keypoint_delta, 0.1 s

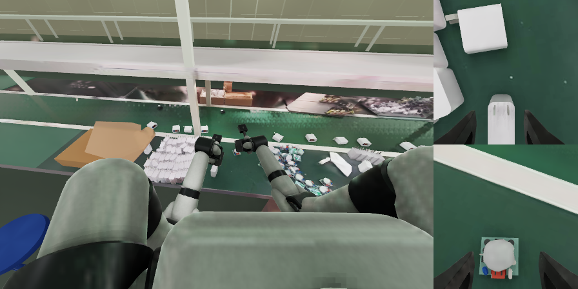R 140 592 572, -18 73 66, 96 0 27, 49. L -7 572 443, 15 89 43, 96 -2 -29, 36. Base. Camera 669, 0 72 70, 100 0 0

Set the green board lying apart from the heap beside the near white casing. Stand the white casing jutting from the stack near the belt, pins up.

R532502486492510484498508495 L495500499500499506486498503 B500500501
